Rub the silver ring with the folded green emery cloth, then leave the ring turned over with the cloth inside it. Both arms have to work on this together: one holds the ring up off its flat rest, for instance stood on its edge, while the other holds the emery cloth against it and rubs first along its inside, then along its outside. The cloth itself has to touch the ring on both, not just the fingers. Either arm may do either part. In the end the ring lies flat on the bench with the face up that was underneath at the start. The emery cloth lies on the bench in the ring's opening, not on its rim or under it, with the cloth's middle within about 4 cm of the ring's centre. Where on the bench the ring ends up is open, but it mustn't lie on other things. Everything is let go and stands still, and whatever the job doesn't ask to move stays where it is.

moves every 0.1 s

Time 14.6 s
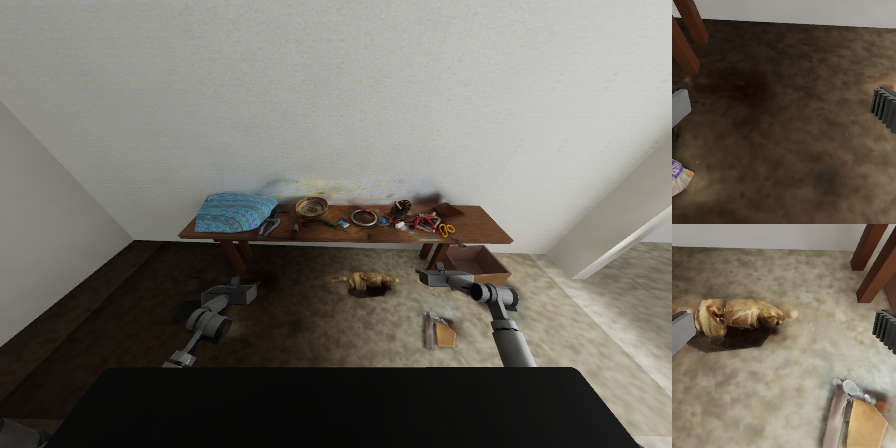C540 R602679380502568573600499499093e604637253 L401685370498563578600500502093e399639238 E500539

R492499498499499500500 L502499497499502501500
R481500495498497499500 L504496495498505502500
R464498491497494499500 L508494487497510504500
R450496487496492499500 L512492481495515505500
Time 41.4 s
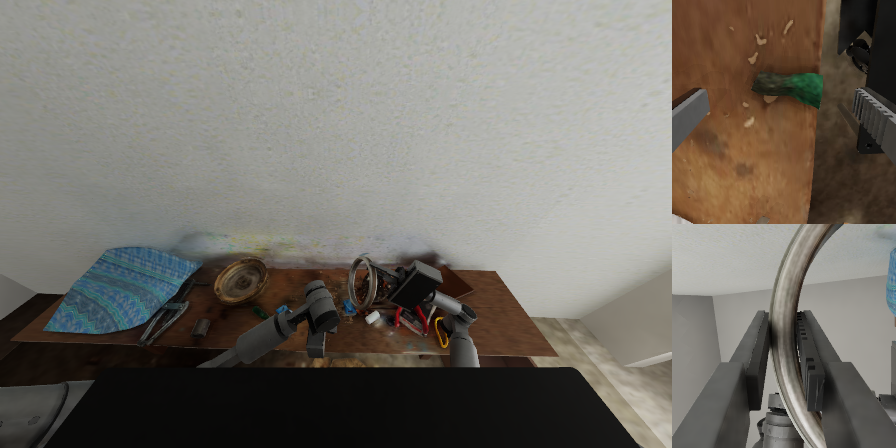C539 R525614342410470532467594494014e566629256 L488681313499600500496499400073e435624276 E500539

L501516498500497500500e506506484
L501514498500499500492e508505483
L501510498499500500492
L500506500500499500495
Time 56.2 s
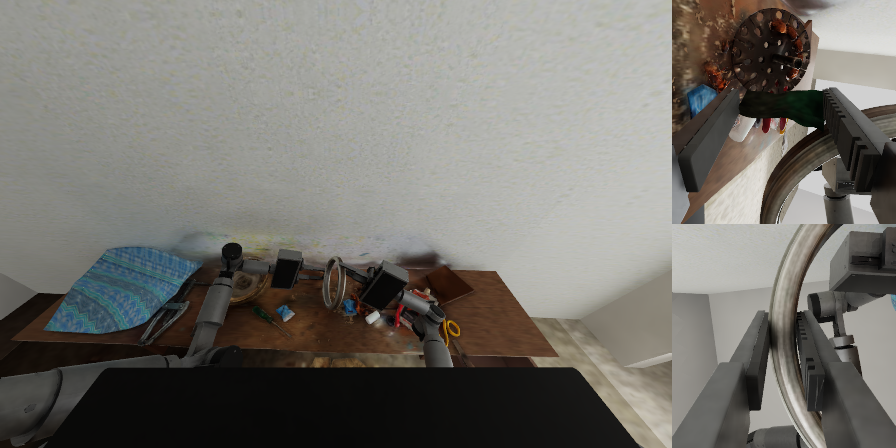C539 R503614342410470531466594495014e555624252 L490649361593536512535407505042e427622282 E500539

L508471518530512503500
L509468515531512504500
L511468509531511504500
L511467505531511504500
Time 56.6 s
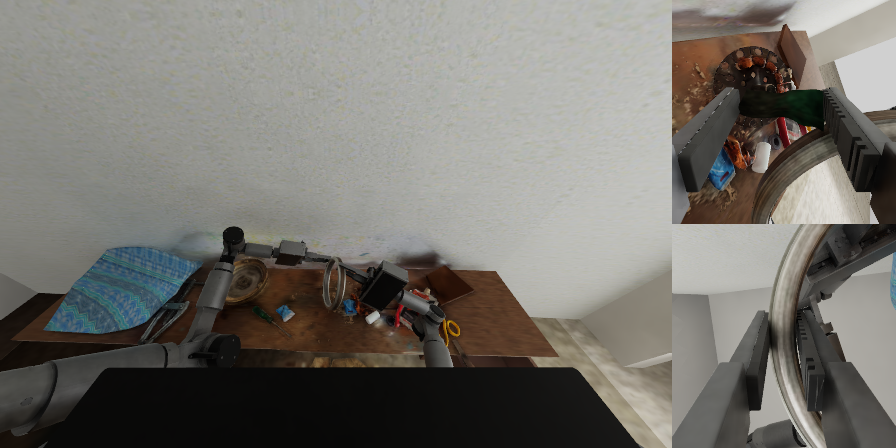C539 R502614342410470531466594494014e555624252 L495635367593535513537419455042e425618288 E500539

L512468499530512504500
L512469495530511504500
L510476493525509503500
L508482491520508503500
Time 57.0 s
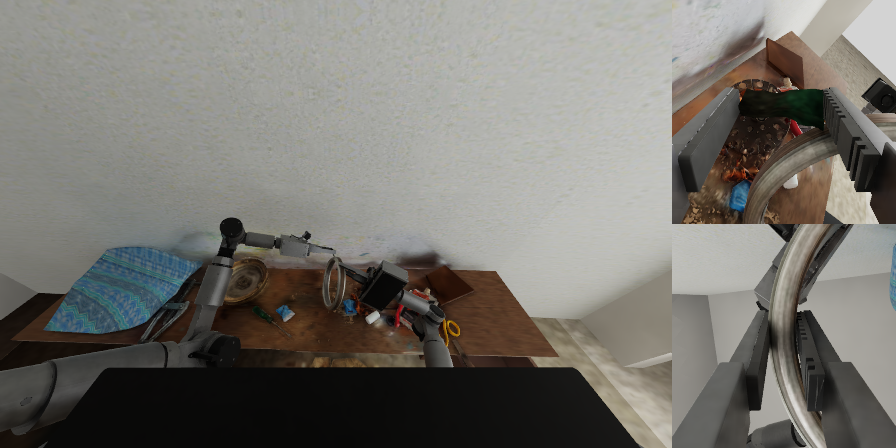C539 R502614342410470531467594494014e555624252 L499623365593535513531448421042e425617289 E500539

L504491494510504501500
L501499498
hold
hold
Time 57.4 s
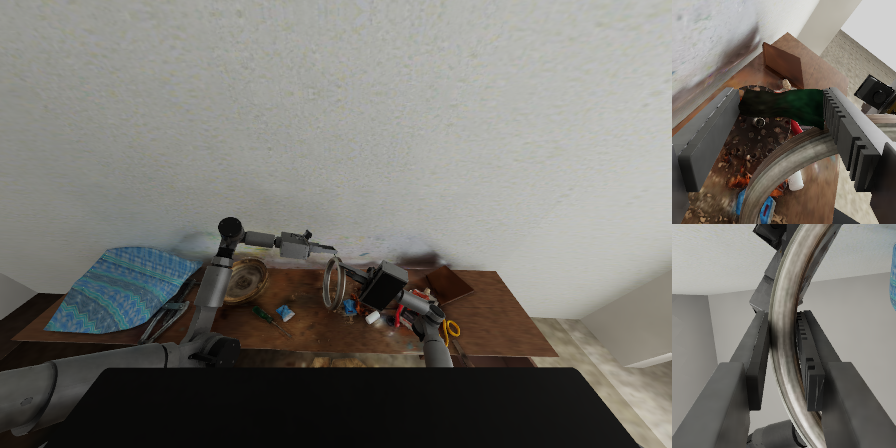C539 R502615342410470531467594494014e555624252 L500621365593534513529452417042e425618289 E500539

hold
L498496504
L496492508
R505500500 L482488507501500501500
R509500500 L470487504500499502500
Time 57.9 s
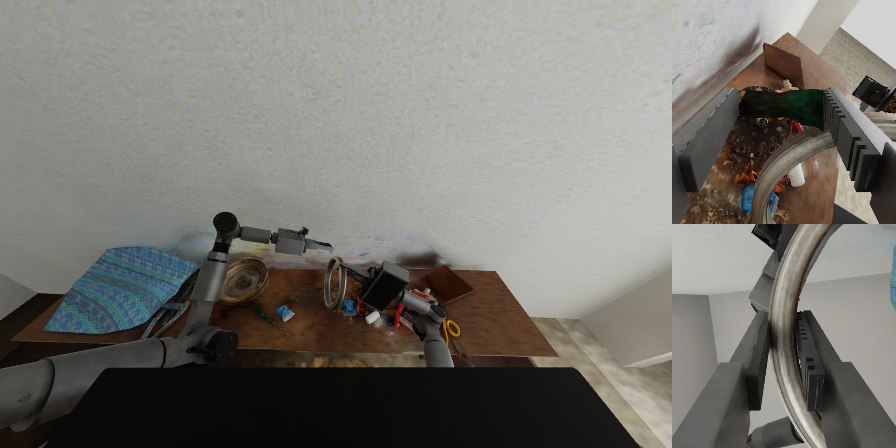C539 R504614343410470532466594494014e556625252 L495618366593536512529452417042e423616291 E500539

R519500500 L477516499499496511500
R528500499 L487544494499493520500
R528500500 L490554492499493522500
R525500500 L491555492499493522500
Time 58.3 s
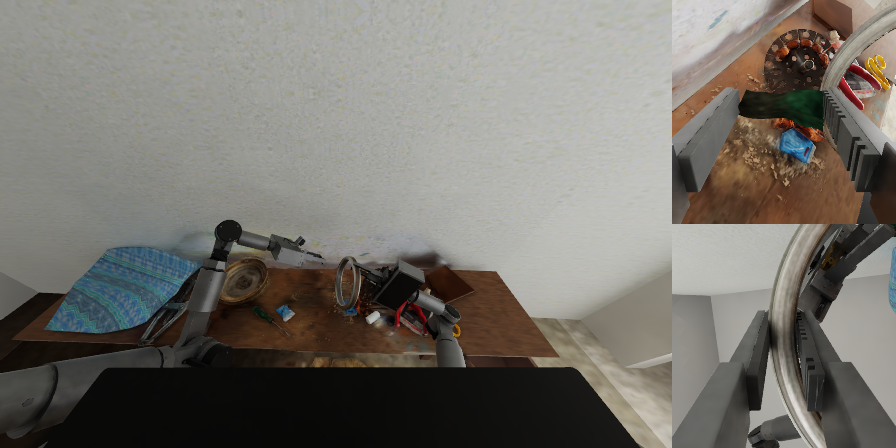C539 R515614343410470532466594494014e561627254 L488636364577560520549462422042e421620287 E500539

R517500500 L491555491499492523500
R511501500 L491555491499492523500
R505501500 L491555491499492522500
R501500500 L491555491499492522500
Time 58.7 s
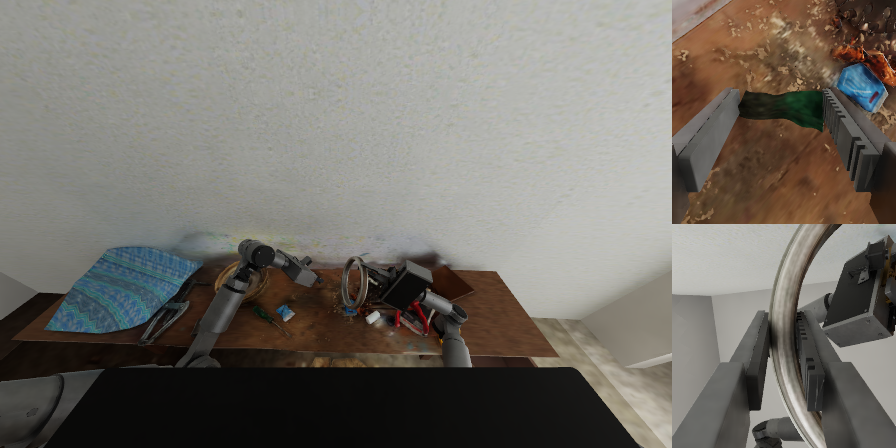C539 R519614343410470532466594494014e563628255 L484660360549583526569482429042e425624280 E500539

L492552491498493521500
L492549492499494520500
L496538495500496513500
L498529497500498507500
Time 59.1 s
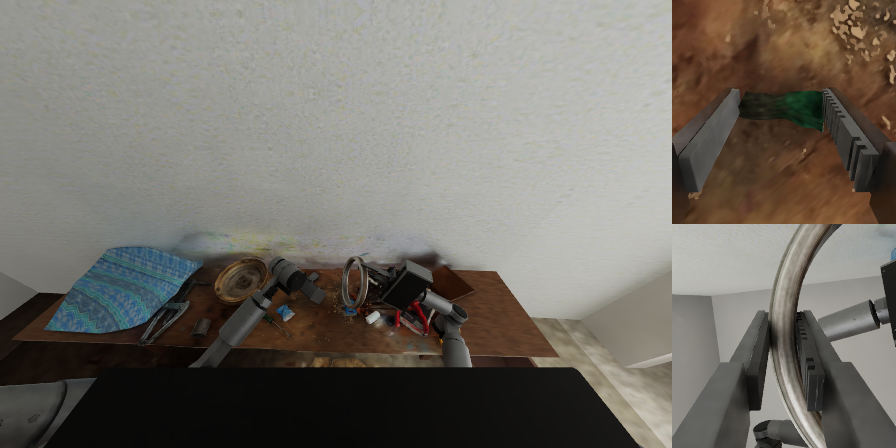C539 R519614343410470532466594494014e563628255 L481679357525593528576499435041e429626276 E500539

L498520499500499503500
L500515500
L500510501
L500505500
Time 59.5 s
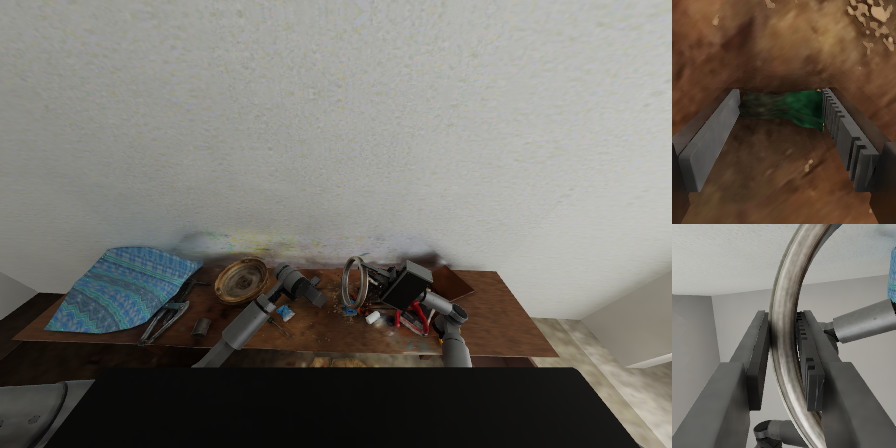C539 R519614343410470532466594494014e563628255 L482684357524593528576500435041e429626275 E500539

L500502500500499500531
L500500500500499500531
L500500501500500500521
L500500501500500500508
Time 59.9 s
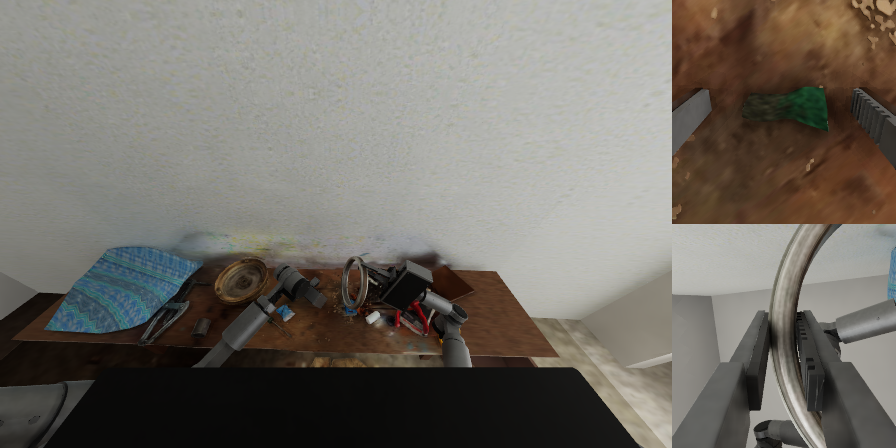C539 R519614343410470532466594494014e563628255 L481685357523593528577500436072e429626275 E500539

hold
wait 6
L500493500
L500485500
L502478497498497494500
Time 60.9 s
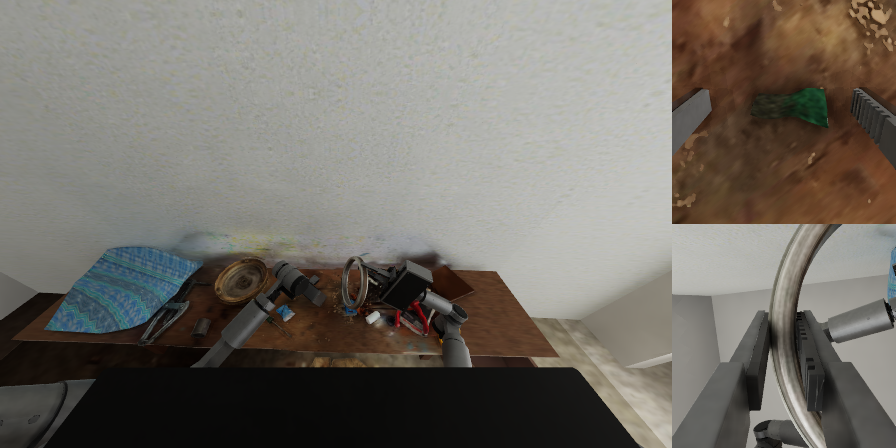C539 R519614343410470532466594494014e563628255 L481681357525593528577499436072e429626275 E500539

L503474494497493488500
R499500500 L505476490495488481494
R498500500 L507478487494485476494
R496500500 L507480485493484474492
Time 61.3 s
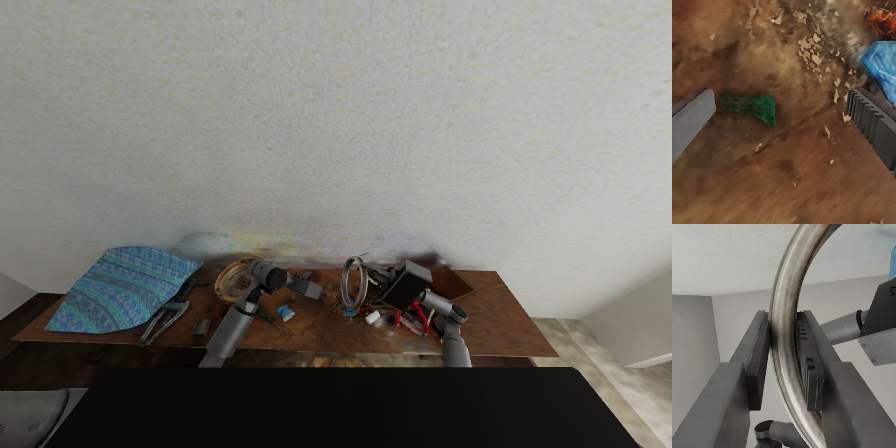C539 R519614343410470532466594494014e563628254 L483671354543586528583475450067e429629269 E500539

R494500500 L507480485493484474494
R491500500 L506480486493484474493
R490500500 L506480486493483474494
R488500500 L507479486493483474493
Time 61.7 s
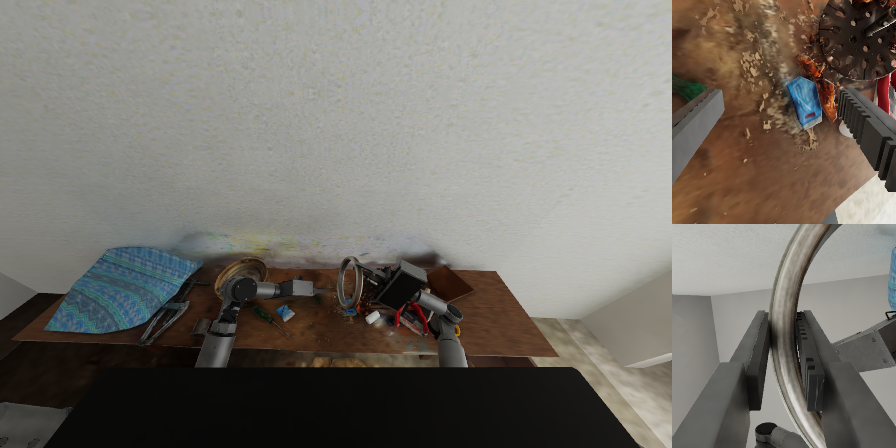C539 R515614343410470532466594494014e561627254 L486660347569563536572434479057e435632252 E500539

R486500500 L507479485493484474494
R487500500 L506480486493484474493
R489500500 L506480486493484474494
R492500500 L509485489495488479495e507496465
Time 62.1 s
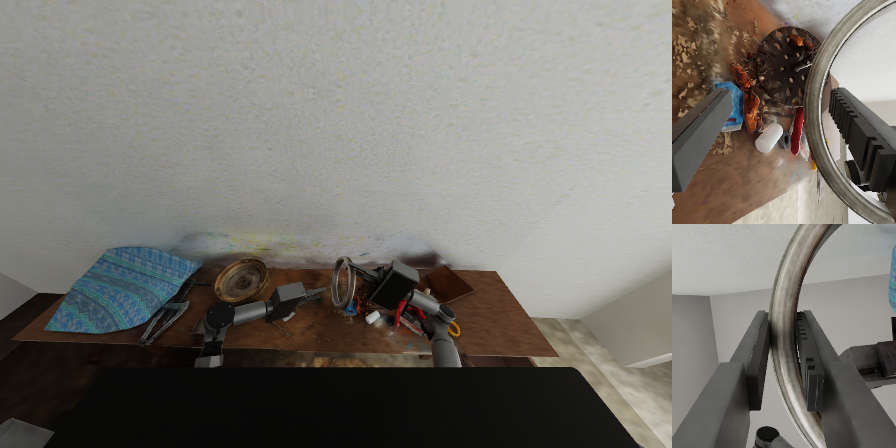C539 R509614343410470532466594494014e558626253 L490651342578538549544410500049e442630236 E500539

R493500500 L512492493496491485500e500498473
R495500500 L515500497498495493500
R497500500 L518506500
L517506502e495502499
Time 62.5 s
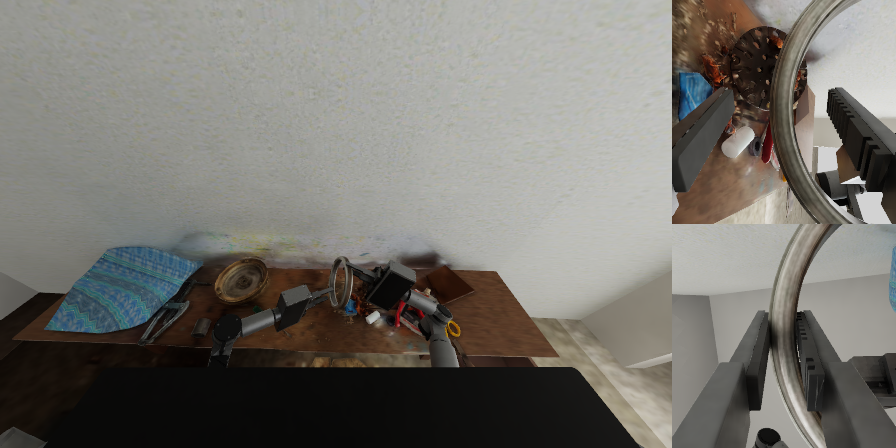C539 R508614343410470532466594494014e558626253 L496651341579532553535406505048e444628230 E500539

L514505502e490505500
L509505501
L506503500
L503501500499500500460
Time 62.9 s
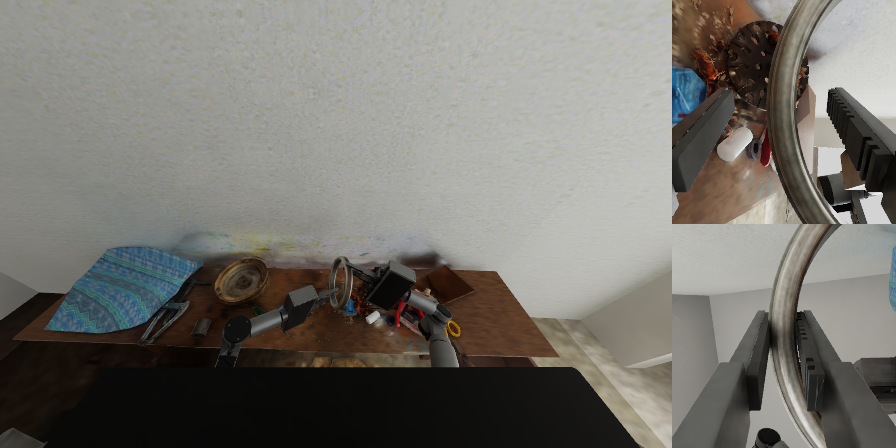C539 R508614343410470532466594494014e558626253 L500653341579532553535406506042e442630229 E500539

L501500500500500500460e493503501
L500500500500500500464e492504500
L499501499500500500477
L500500500500500500487
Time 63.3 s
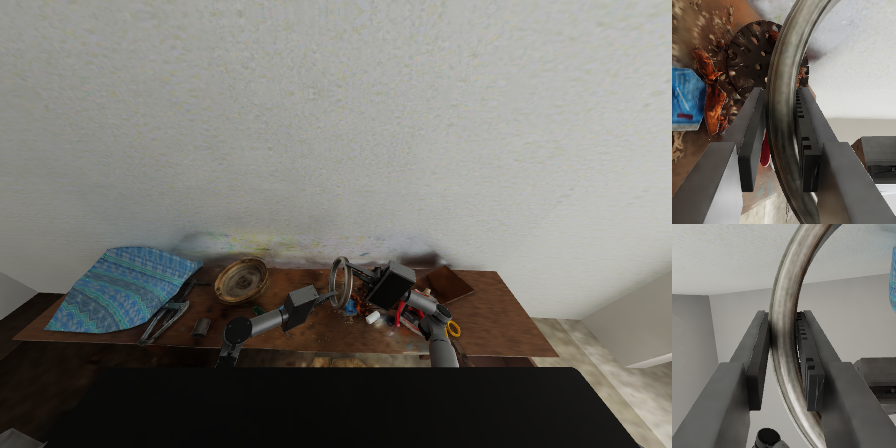C539 R508614343410470532466594494014e557626253 L500653341579532553535406506014e441630229 E500539

L500500500500500500487
L500500500500500500487
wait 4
R500499500500500500533
R500500500500500500533
R500500500501500500525
R500500500500500499512
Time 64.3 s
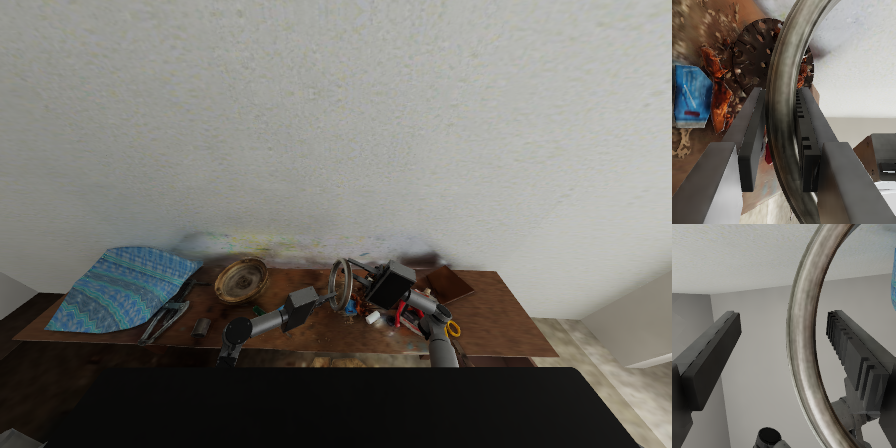C539 R508614343410469532466594495045e557625253 L500654341578533552536407506014e440630229 E500539

hold
hold
hold
R508503501
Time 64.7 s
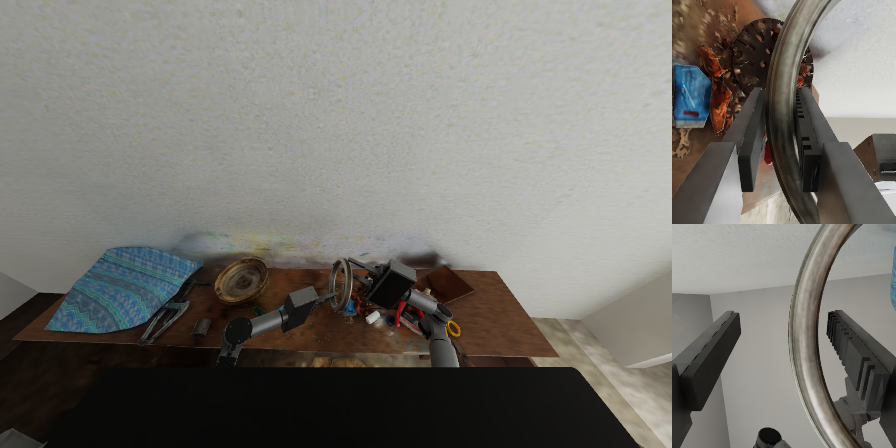C539 R508614343410470531466594495045e558626253 L500654341578533552535407506014e440630229 E500539

R516506502
R530508501 L497502502500501503490
R541509500 L493505504501503506490e487506510
R549502493 L485510509502505514490e481509521
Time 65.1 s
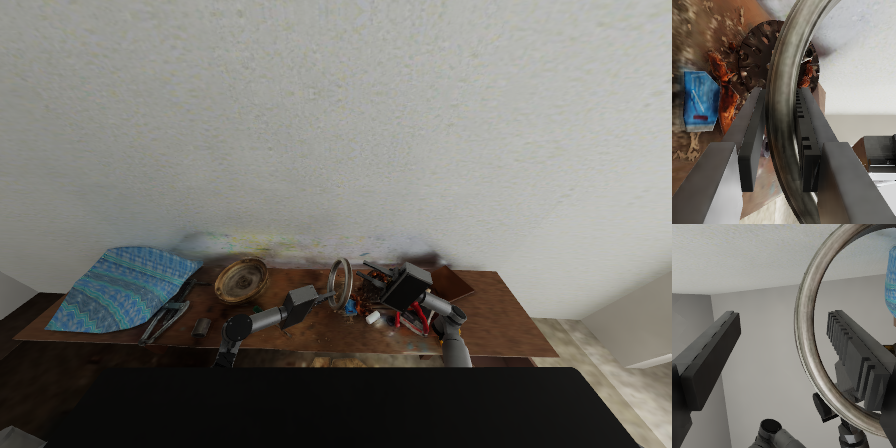C539 R522616342410470531466594495045e566629255 L498655342577539550543410504014e437632233 E500539

R553495486 L479515513502507521490
R548494484 L476516516503508523490
R543494485 L475516517503508524490
R529495490 L474516517503508524490
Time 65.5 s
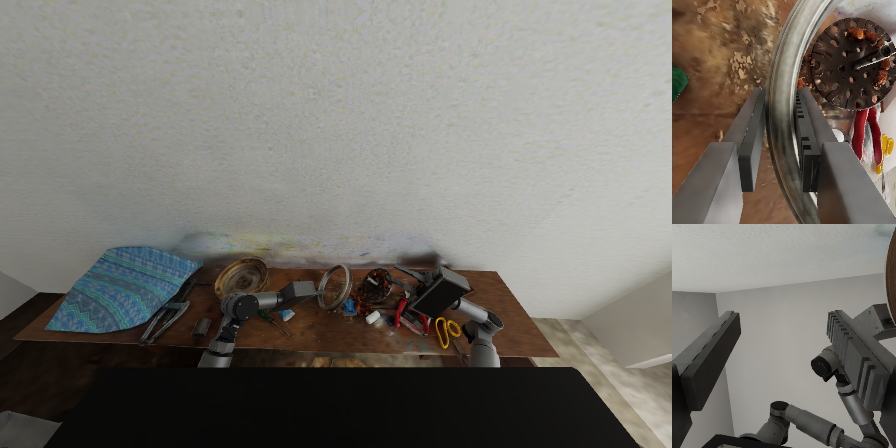C539 R541614336410469531466594495045e574632254 L488662347567560544568427495014e431634246 E500539

R517498495 L473516517503509524490
R508499497 L473517517503509524490
R502500499 L473516518503508524490
L473516517503508525490
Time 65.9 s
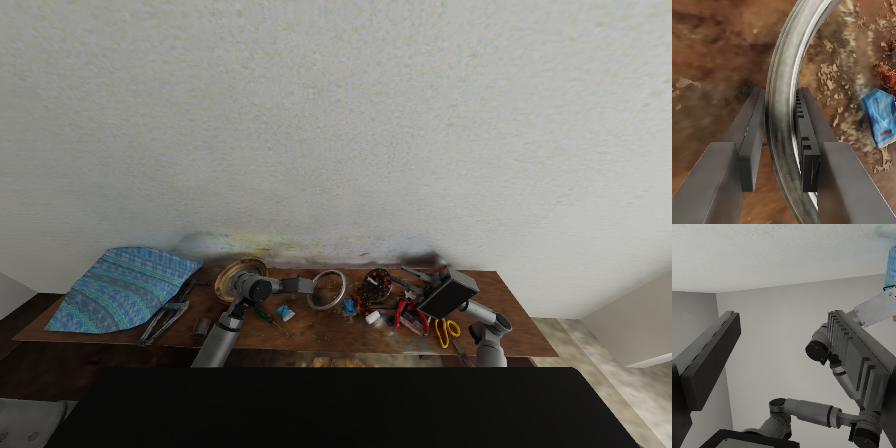C539 R545613335410470531467594495045e576632254 L475671355544582538590461480014e425632262 E500539

L473516517503508524490
L475515517503507523490
L476515516503507522490
L481515512502505516490
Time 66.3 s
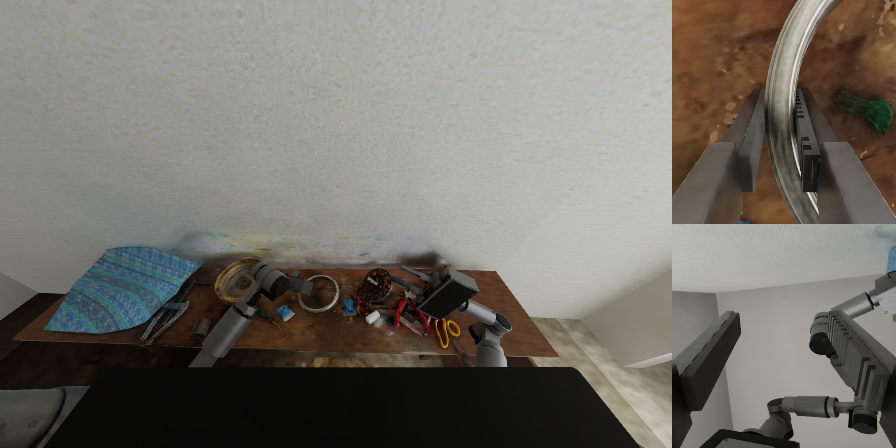C539 R545613335410470531467594495045e576632254 L466677361521590537595490469014e422630271 E500539

L486514509502503511490
L493514505501502506490
L497515502
L498513501
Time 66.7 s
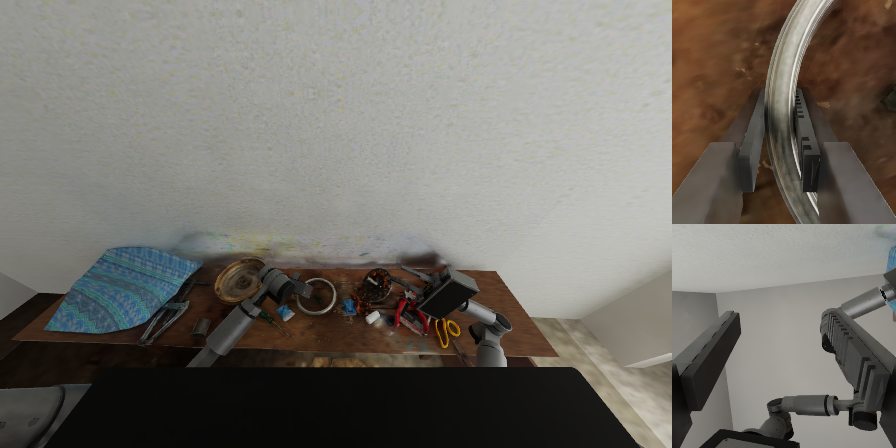C539 R545613335410470531467594495045e576632254 L463684363514591538594500465014e421629273 E500539

L499511500
L499507500
L499505500
L499503500
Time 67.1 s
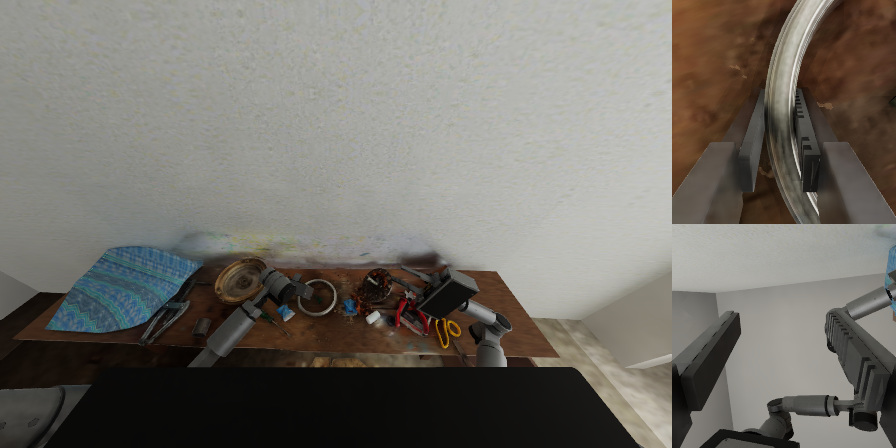C539 R545613335410470531467594495045e576632254 L463686363514591538594500465014e421629272 E500539

hold
hold
hold
hold
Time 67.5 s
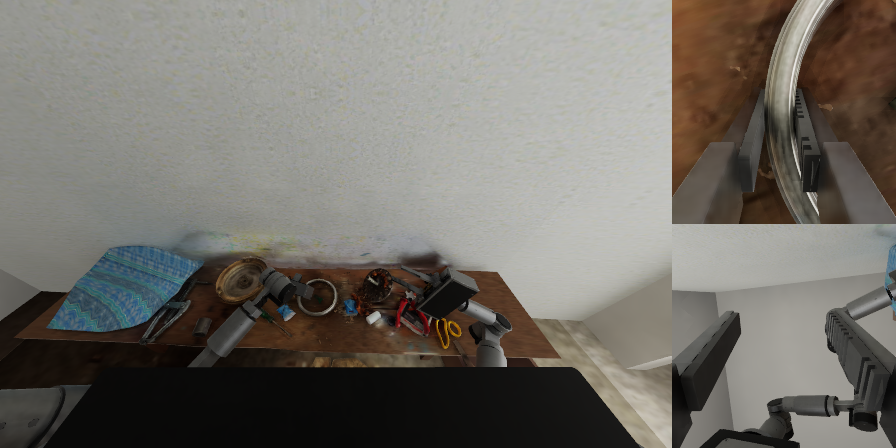C540 R542614333410470532467594495045e573633252 L461687362515591539594500465014e418631270 E500539

hold
hold
L499500500500500500527
L499500500500500500527
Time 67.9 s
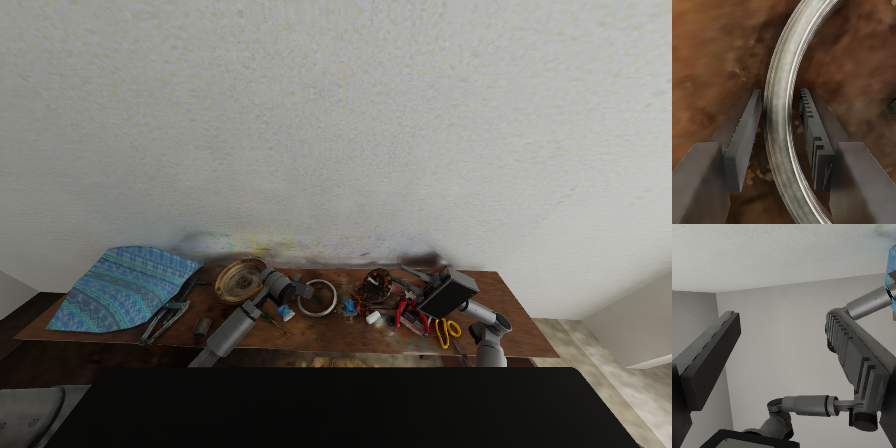C539 R545613335410470531467594495045e576632254 L464686364515591539594499466027e421629272 E500539

L500500500500500500519
L500500500500500501507
hold
hold
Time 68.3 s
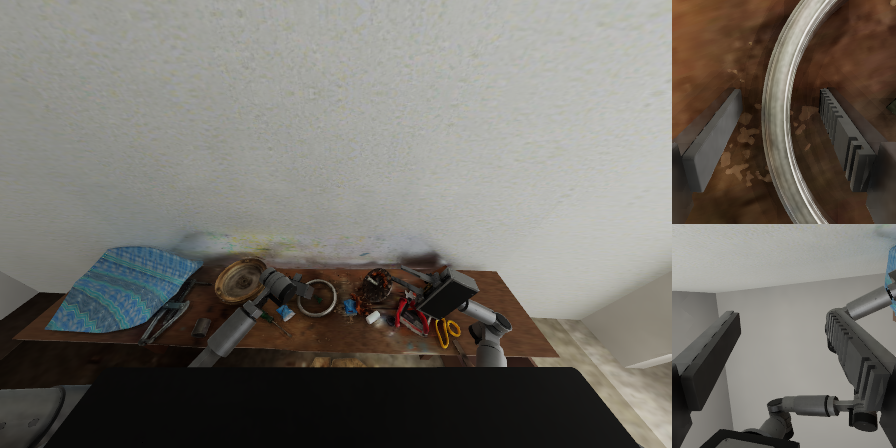C539 R545613335410470531467594495045e576632254 L464686364514591539594500466040e421629272 E500539

hold
L500494500
L500488500
L500476498500500500506
L500466496500500500506
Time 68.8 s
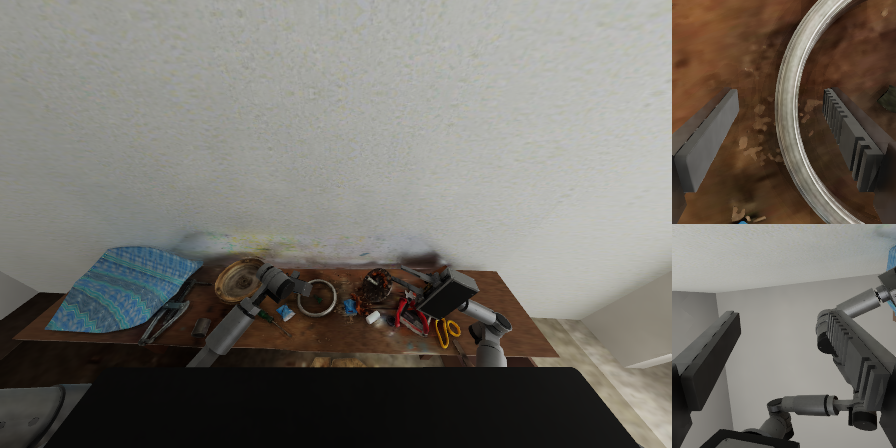C539 R545613335410470531467594495045e576632254 L462681363513591538594501466043e421629273 E500539

L501458489501500500525
L501452483501500500523
L501457483500500500530
L501463485500500500519
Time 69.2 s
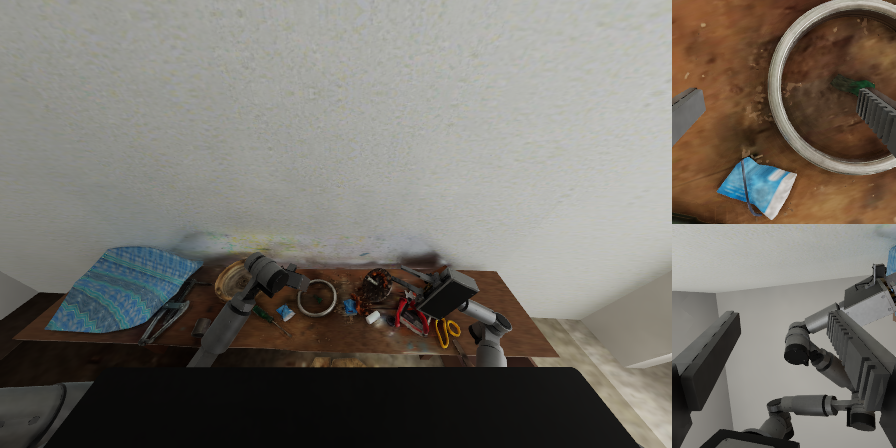C539 R545613335410470531467594495045e576632254 L463660356513591539594501466082e425628275 E500539

L501474490500500500514
L501484494500500500506
L500493497
hold
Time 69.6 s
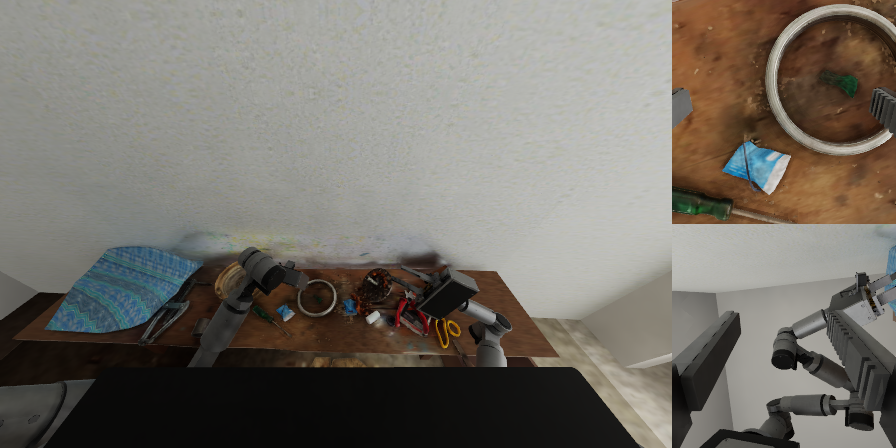C539 R545613335410470531467594495045e576632254 L463654354514591539594501466091e427626276 E500539

hold
hold
hold
hold
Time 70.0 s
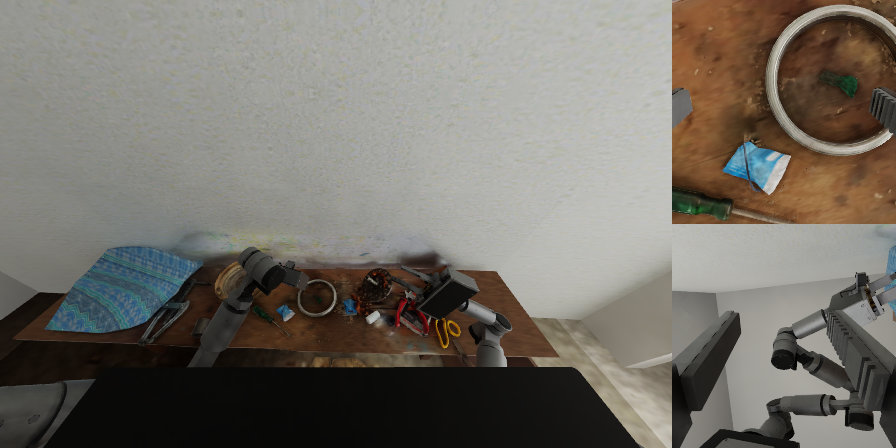C539 R545613335410470531467594495045e576632254 L463654354514591539594501466091e427626276 E500539

hold
hold
hold
hold
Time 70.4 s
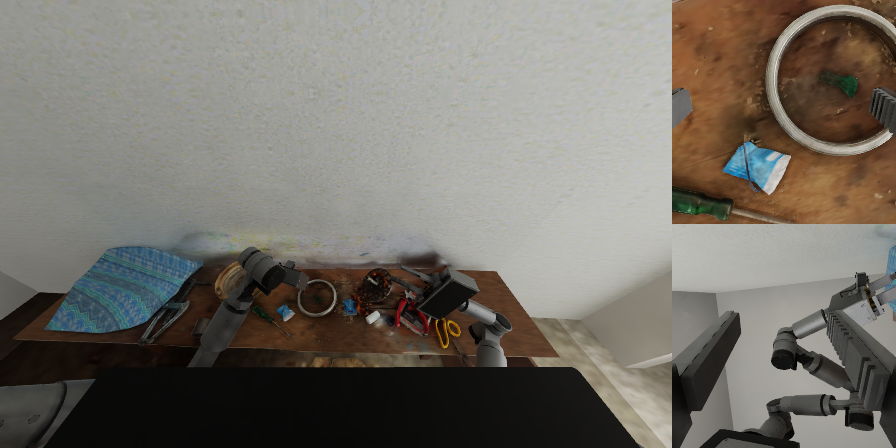C539 R545613335410470531467594495045e576632254 L463654354514591539594501466091e427626276 E500539

hold
hold
hold
hold
